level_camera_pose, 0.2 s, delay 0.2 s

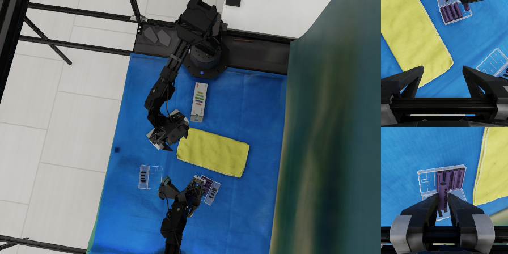R 29 1238 -29, 31 92 24, 34 -35 87, 12. L -51 1149 156, 39 79 -47, -73 -5 -68, 65. Camera 1302, 0 98 18, 100 0 0
R507810243531592524534465587012 L487787289539579453427495432065

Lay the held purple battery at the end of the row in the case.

R508816241532592521535468588006 L480794296550586487477499403067
